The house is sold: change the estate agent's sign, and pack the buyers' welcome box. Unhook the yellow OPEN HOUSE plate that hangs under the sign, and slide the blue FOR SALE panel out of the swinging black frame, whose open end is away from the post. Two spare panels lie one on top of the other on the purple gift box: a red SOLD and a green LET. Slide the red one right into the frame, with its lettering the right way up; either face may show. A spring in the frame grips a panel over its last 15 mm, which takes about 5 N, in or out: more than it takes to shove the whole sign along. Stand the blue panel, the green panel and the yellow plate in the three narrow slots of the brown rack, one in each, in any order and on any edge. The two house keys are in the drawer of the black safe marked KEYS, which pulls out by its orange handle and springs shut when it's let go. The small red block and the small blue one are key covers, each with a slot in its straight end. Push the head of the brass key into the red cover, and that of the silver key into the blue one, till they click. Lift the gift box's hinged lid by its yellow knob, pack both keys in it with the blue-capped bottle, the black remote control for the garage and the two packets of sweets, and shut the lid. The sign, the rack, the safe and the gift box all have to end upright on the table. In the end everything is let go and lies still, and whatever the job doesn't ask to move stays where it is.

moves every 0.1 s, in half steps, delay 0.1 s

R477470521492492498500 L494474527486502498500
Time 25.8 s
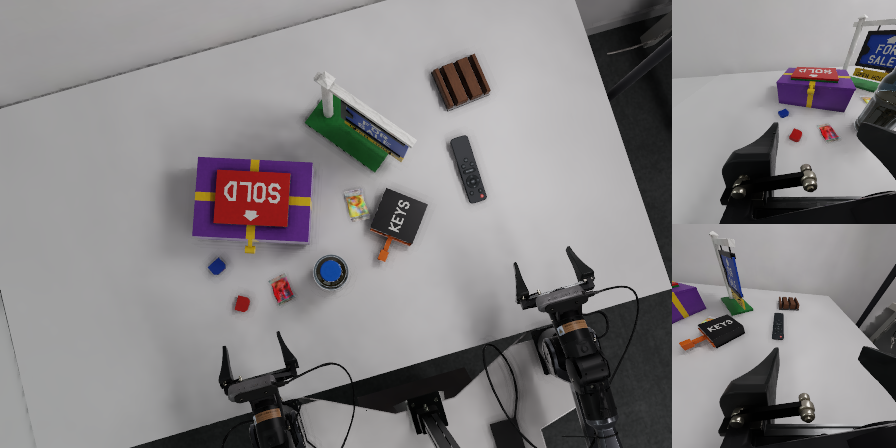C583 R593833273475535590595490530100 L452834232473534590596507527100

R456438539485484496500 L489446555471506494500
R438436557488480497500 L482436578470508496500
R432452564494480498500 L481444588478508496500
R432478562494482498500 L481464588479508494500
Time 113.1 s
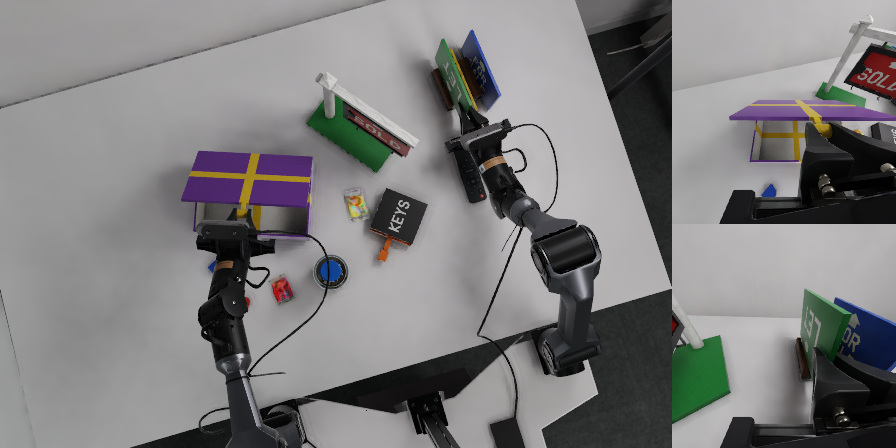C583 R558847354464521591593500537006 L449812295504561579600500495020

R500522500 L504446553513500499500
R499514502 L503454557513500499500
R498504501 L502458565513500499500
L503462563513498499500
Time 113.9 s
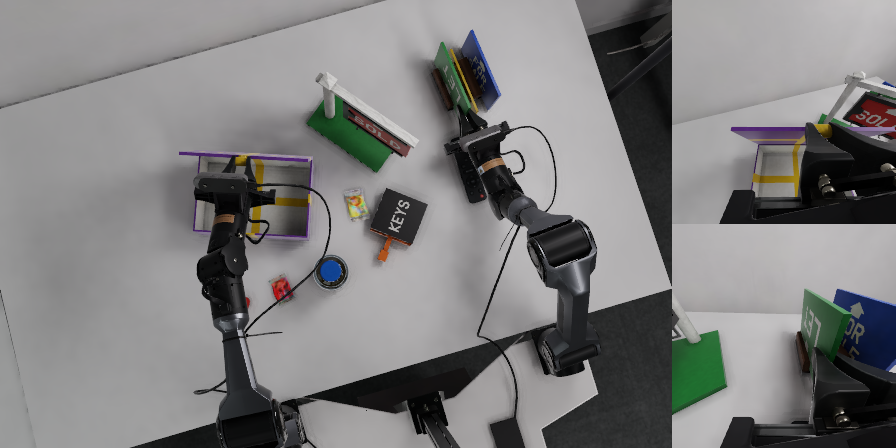C583 R558850354464521591593500537006 L450801317505550586600500495020

R498496501 L503490578515498500500
L502494573513498499500
L501502569513498499500
L501506563513498499500
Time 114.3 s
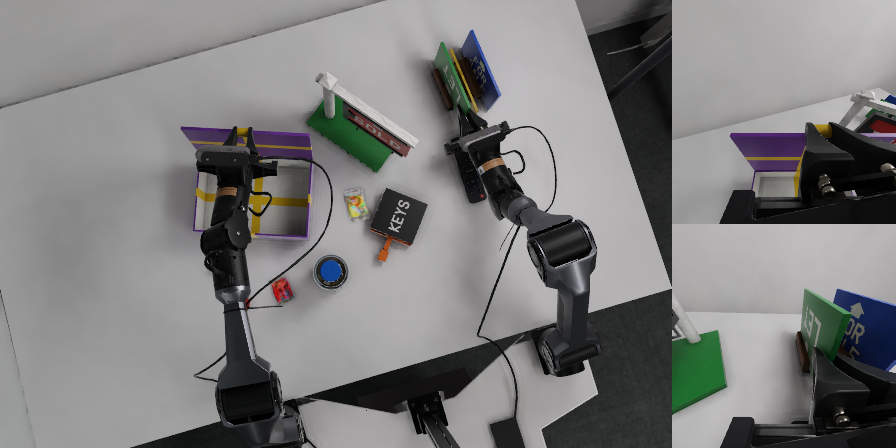C583 R558850354464521591593500537006 L451800330505544590600500495020

L501508556510498501500
L500508544508498500500
L499508533506498500500
L499508527506500500500
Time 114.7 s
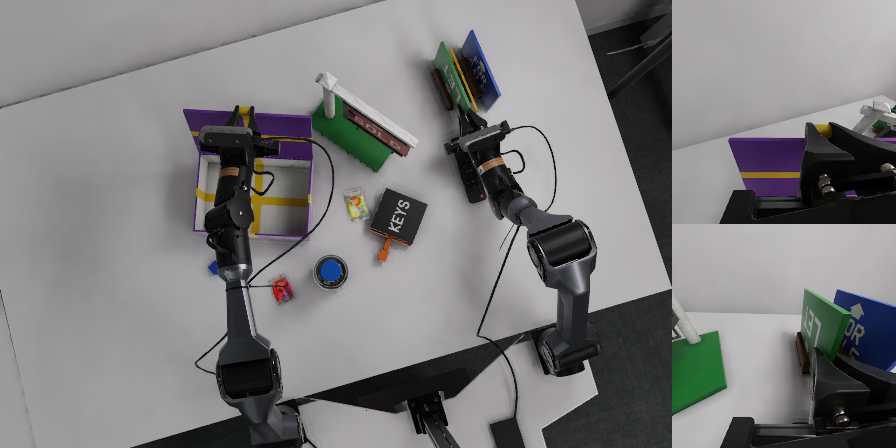C583 R558850354464521591593500537006 L451801340505538592600500495020

L500508523
L499506518504498499500
L498506514
L498506514504498501500
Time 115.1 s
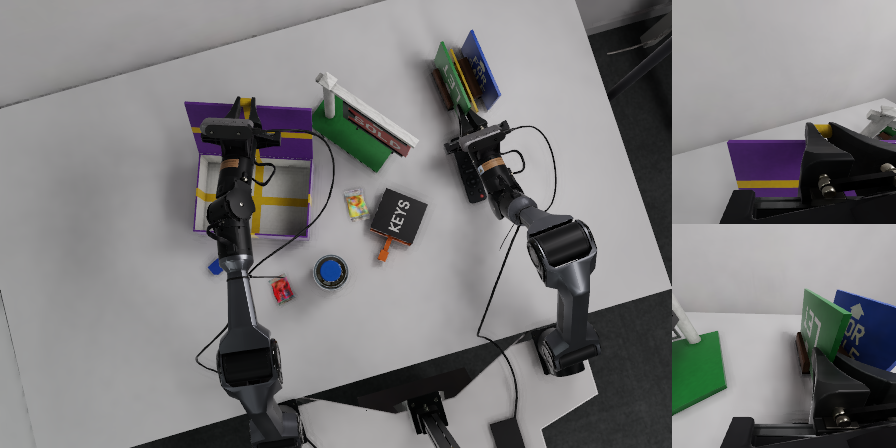C583 R558850354464521591593500537006 L452802343505536593600500495020

L498506514
L498506514
L498504508
hold
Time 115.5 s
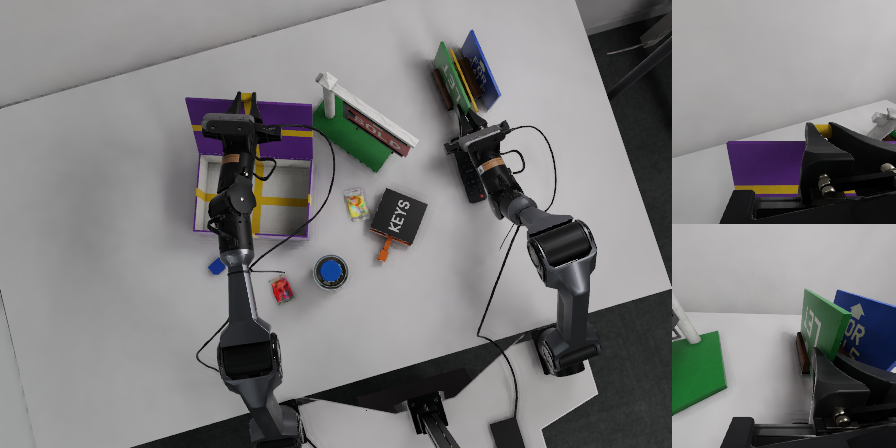C583 R558850354464521591593500537006 L452803346505535594600500495020

hold
hold
hold
hold
hold
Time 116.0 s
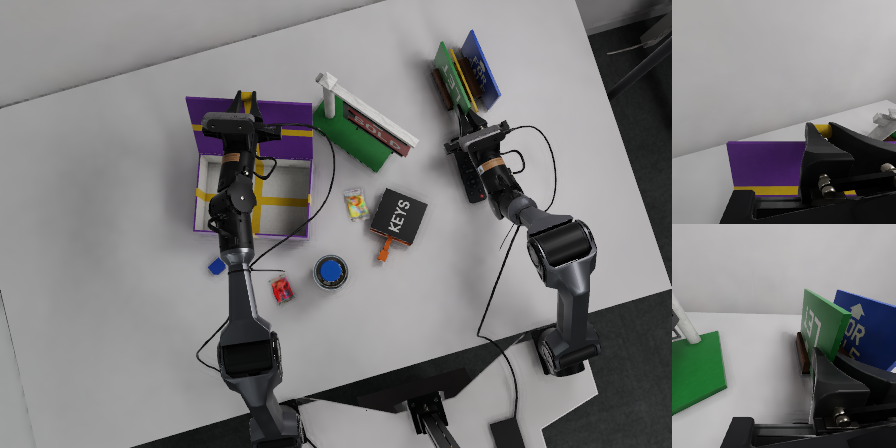C583 R558850354464521591593500537006 L452804346505535594600500495020

hold
hold
hold
hold
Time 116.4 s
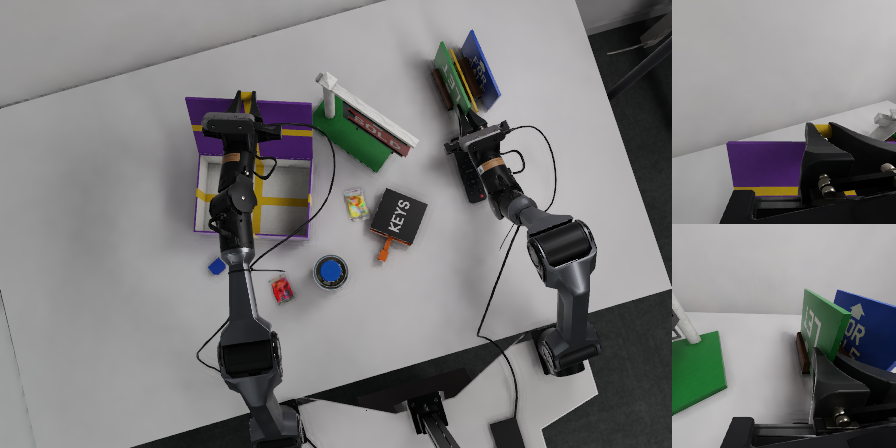C583 R558850354464521591593500537006 L452804346504535594600500496020

R500500500502498501515 L499500498500502500519
R500500500502498501515 L499500498500502500519
R502500501500500500510 L501498498500502500510
R504506499 L501494498
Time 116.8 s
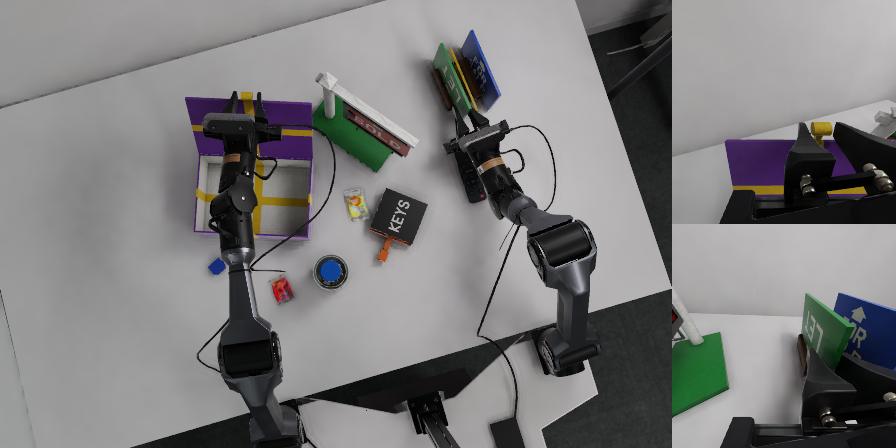C583 R557849354462519591592499539019 L452805346504535594600500496038

R506508500 L501494498
R506508500 L501494498
R516502473 L500486471
R526498445 L500480442
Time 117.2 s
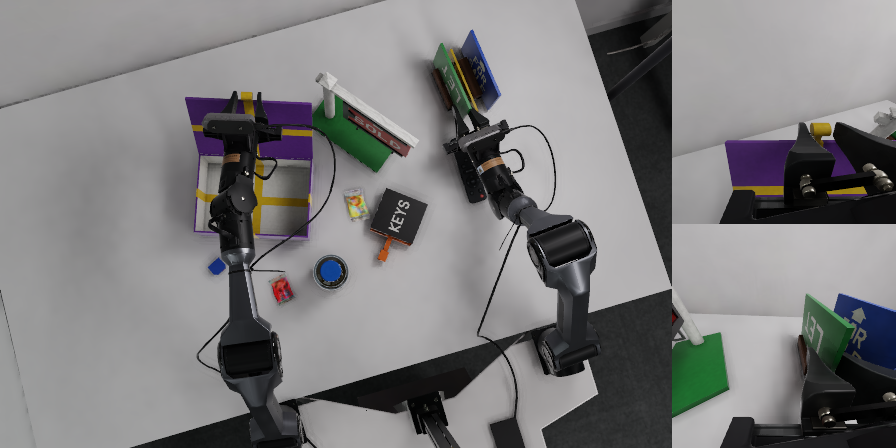C583 R557849354462520591592499539019 L452804345504535594600500495038

R526494445 L499480444
R522492444496502499500 L502502440493500496500
R520492443492502498500 L503530437484498491500
R520496445490502497500 L505542439480498488500
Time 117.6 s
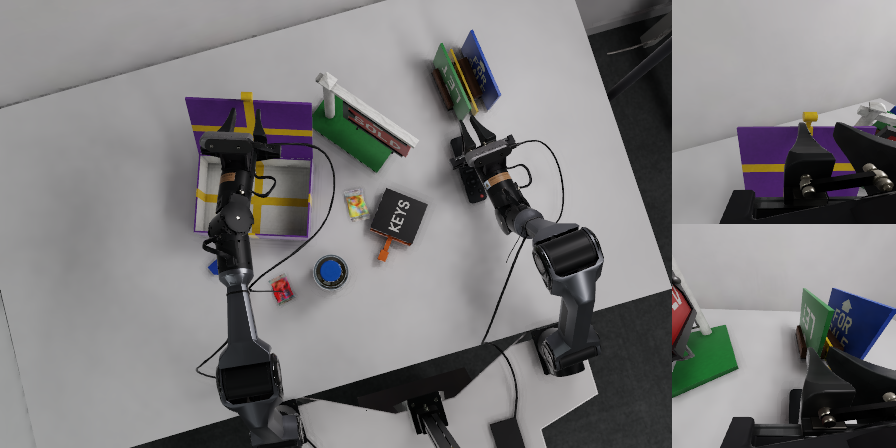C583 R561849344463523590592500538019 L452802334505537593600498496038

R511506445483504493500 L505552437477500487500
R506514443476506489500 L506558435473500486500
R503520445474506488500 L507560438473500486500
R505520437472506488540 L508560436470500487500
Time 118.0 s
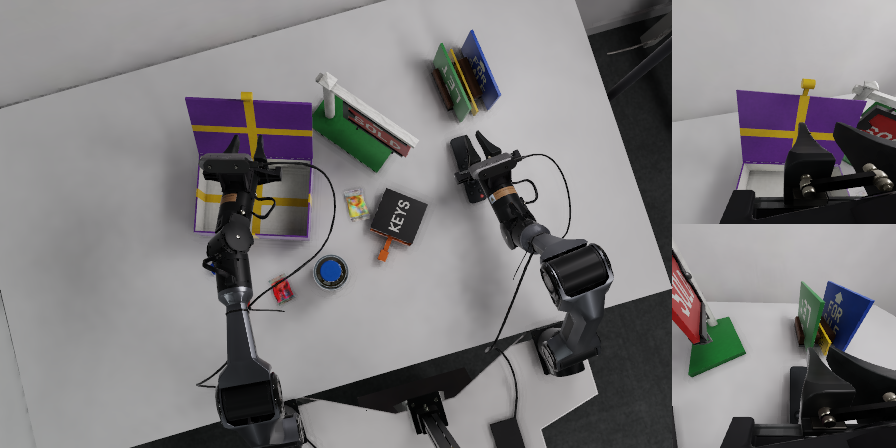C583 R562849335466533588593499536019 L453810324507548587599490498038

R510518430470506487540 L507562433468498487500
R510516430470504487530 L505556437470498487500
R511516424470504489511 L505556433470498487500
R515518417468504489500 L504558428468498487500
